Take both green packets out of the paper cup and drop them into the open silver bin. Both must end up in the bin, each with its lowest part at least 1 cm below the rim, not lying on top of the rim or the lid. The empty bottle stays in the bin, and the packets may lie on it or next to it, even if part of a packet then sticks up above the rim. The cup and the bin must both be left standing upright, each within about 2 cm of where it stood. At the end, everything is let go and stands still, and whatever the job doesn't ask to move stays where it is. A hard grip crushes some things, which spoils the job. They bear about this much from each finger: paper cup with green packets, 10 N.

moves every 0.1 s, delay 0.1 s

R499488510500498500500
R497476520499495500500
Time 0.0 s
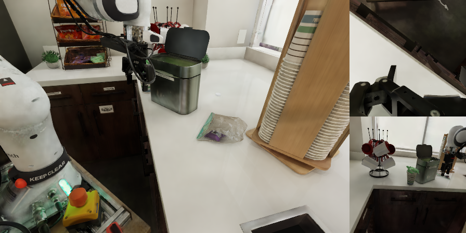C533 R464570406491599495423496564089e398461322

R495459534498491500500
R494447544497488501500
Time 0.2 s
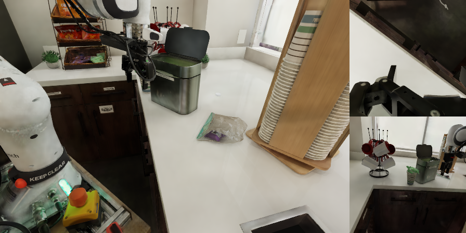C533 R463566409492600495421497561089e398461323

R495443553497487501500
R496445558496486502500
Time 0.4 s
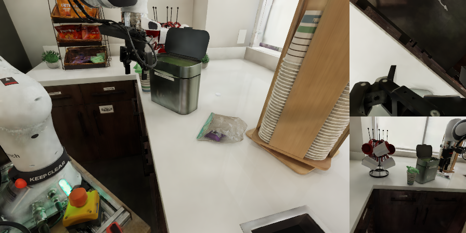C533 R462557416493600494417498556089e399461325

R498457557496487502500
R500468555496488502500
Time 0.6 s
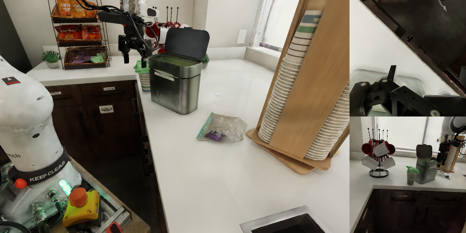C533 R461549424494600492414499551089e402460329

R502477552496489503500
R503485538496492503500
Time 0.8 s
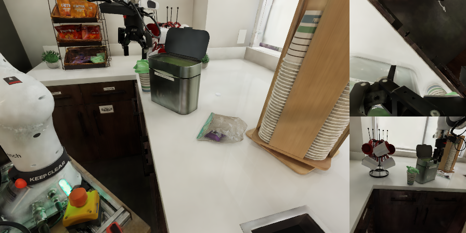C533 R460546431494599491411499547089e405460334

R504489538496492502500
R503490541497491501500
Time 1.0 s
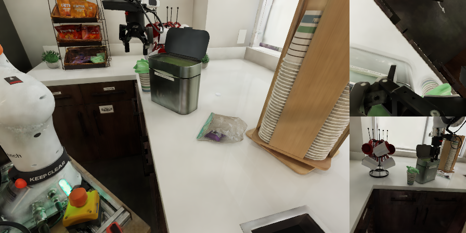C533 R461545437493599490410498544089e408460339

R503490547497490501500
R503491537497492501500
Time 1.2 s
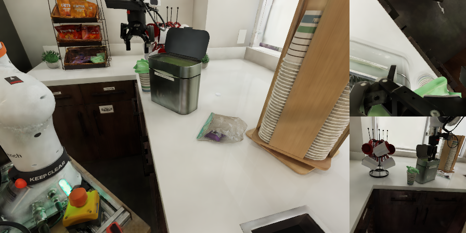C533 R460544443493599489408498540089e411460344

R505496539496492500500
R506500541496491500500
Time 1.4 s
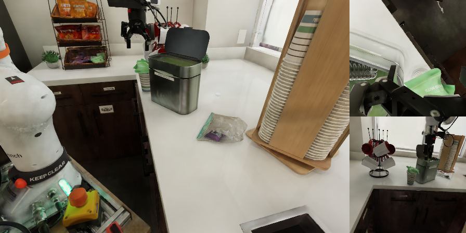C533 R460543448493599488407498537089e413461349

R506501544496491500500
R506501537497492500500
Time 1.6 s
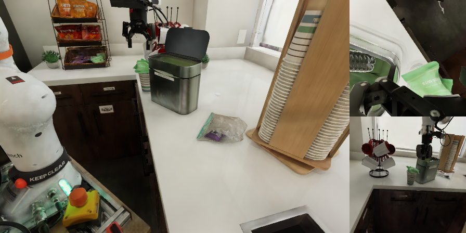C533 R461544454494599487406498534089e416462354

R506502533497493500500
R507502528497494500500
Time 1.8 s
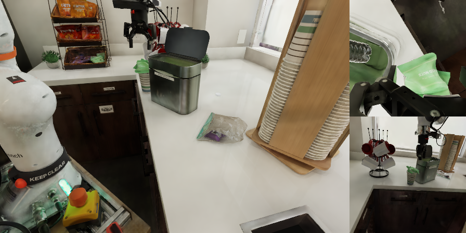C533 R461545460494599486405499531089e418464360

R506501525497494499500
R505500522498495499500
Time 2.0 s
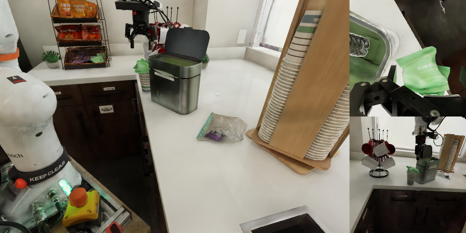C533 R462546463494599485404499529089e420466363

R504499518498495499500
R503498514498496500500
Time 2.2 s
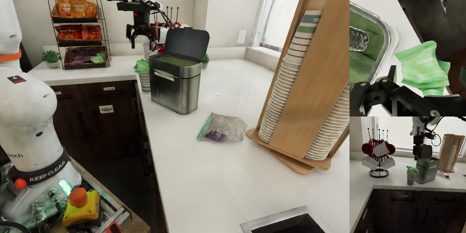C533 R462547466495599485404499528089e421466365

R504497512498496500500
R504497511498496499500
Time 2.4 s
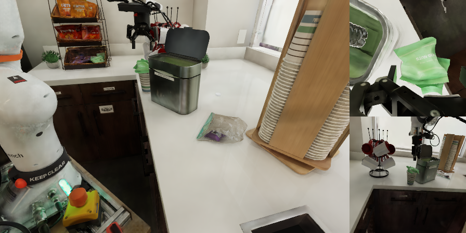C533 R462547467495599485404499527089e421467367

R504498511498496499500
R503498511499496499500
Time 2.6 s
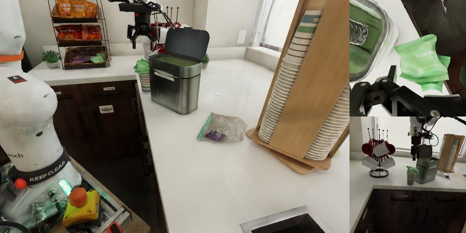C533 R462548469495599484403499525089e422468369

R502498508499497500500
R502497505
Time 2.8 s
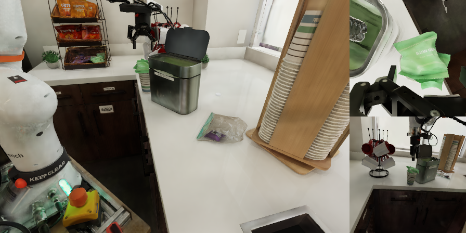C533 R462548470495599484403499525089e423469369

R502496503
R502495501
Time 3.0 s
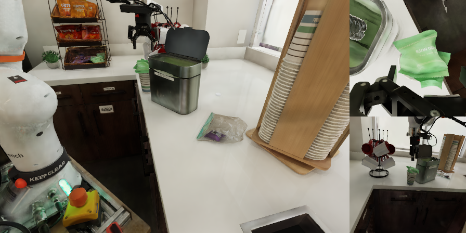C533 R462548471495599484403499525089e423469370

R502495501
R501495501
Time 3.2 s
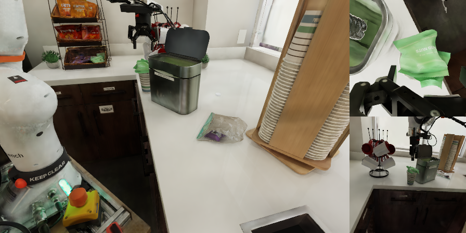C533 R463548470495599484403499524089e423469370

R501497501
hold
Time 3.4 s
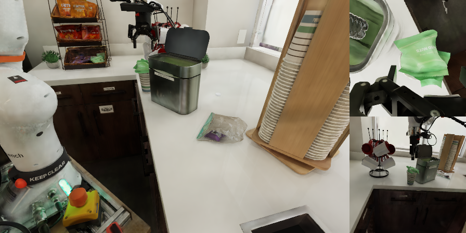C533 R463547471495599484403499523089e423469370

hold
hold
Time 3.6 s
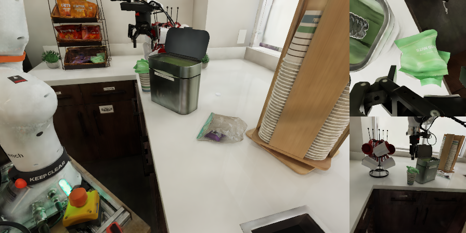C533 R463547471496598483403499523089e423469371

hold
hold
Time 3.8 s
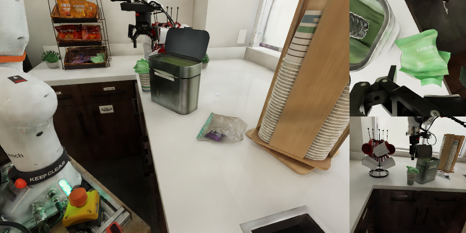C533 R463547471495598483403499523089e423469371

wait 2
R497512498499499500491
R494524497498499500491
R493535495497498500493
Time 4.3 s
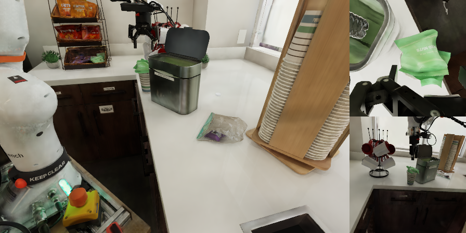C533 R462549471495598482403499522079e423470371

R493539495
R495537497
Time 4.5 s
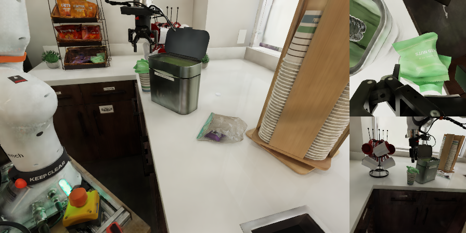C533 R461555470495598479402499521079e424470373

R497531497500500500500
R498521497
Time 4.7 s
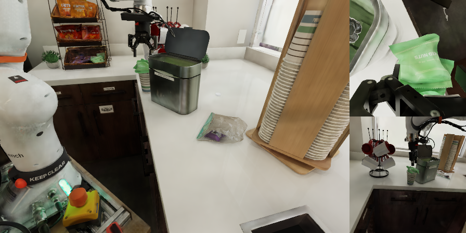C533 R460559469494597478402499521079e424471373

R499517498
R499515499503500499500
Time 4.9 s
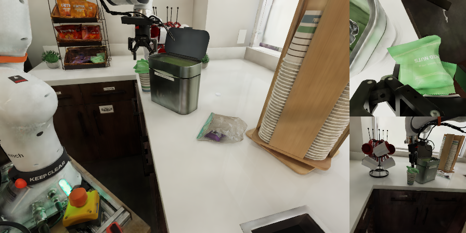C533 R460561469494597477402499521079e424471374

R500514498503500498500
R500514498503500498500
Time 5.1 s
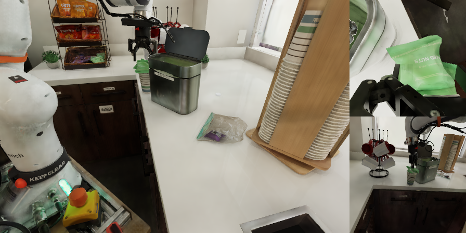C533 R460563469494597477402499520079e424471374

R499514497
R499513497
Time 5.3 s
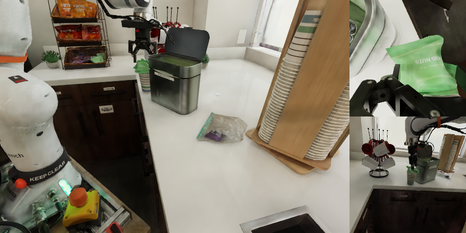C533 R460565469495597477402499520079e424471374

R499513497
R499510497
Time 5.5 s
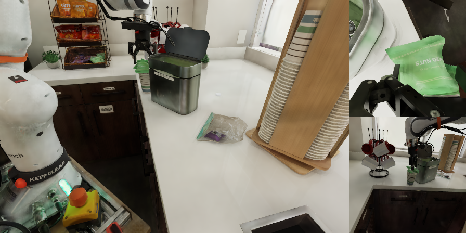C533 R460566468495597477402499520079e424471374

R499507498
R500505498
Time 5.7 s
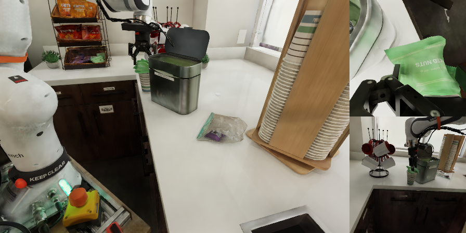C533 R460567468495597477402499520079e424471374

R500503499
R500503499
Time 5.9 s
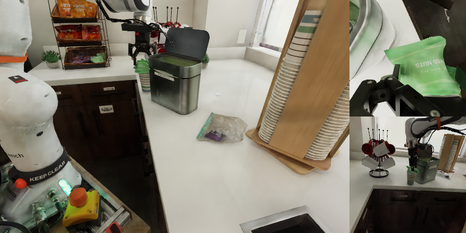C533 R460567468495597477402499520079e424471374

R500503499
R500502497
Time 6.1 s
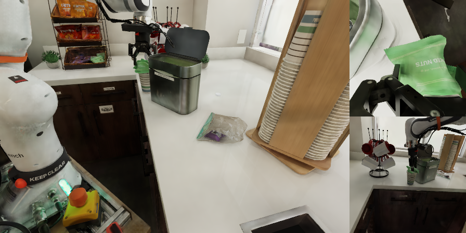C533 R460567469495598478402500520079e424471374

R499500496
R500499496
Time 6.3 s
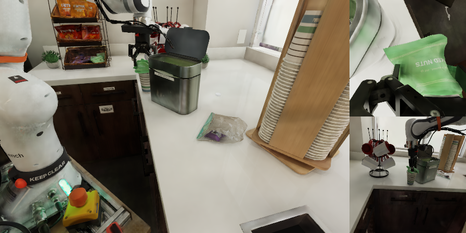C533 R460568468496598479402500520079e424471373

R500498497
hold
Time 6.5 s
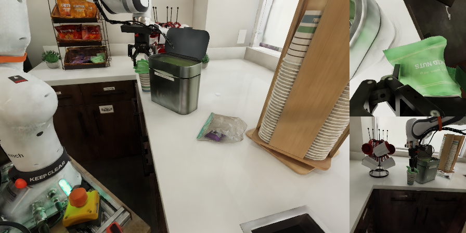C533 R460568468496598480402500520079e423470372

hold
hold
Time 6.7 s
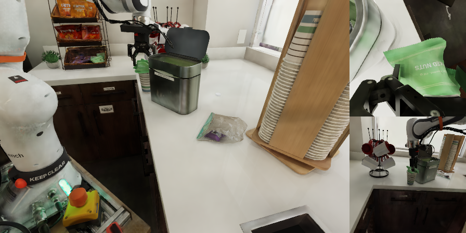C533 R460567467496598480402500520079e423470372

R501501502
R501501502
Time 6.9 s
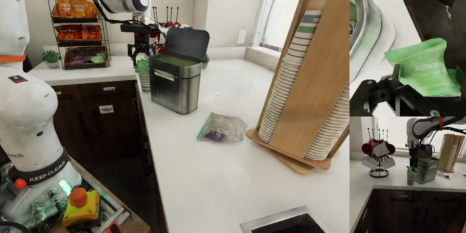C533 R460567467496598480402500520079e423470372

R500501502
R500501502
R500501502
R500501502
R500501502
R500501502
R500501502
R500501502
R500500502
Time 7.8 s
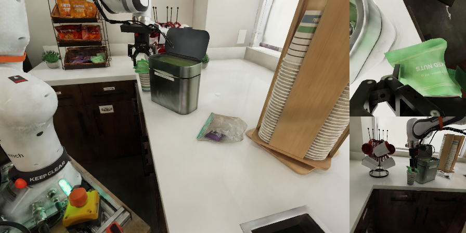C533 R460568467496598480402500521079e423470372

R500500502
R500499502
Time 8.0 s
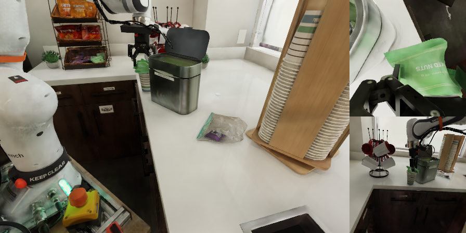C533 R460568467496598480402500521079e423470372

R500499502
hold
hold
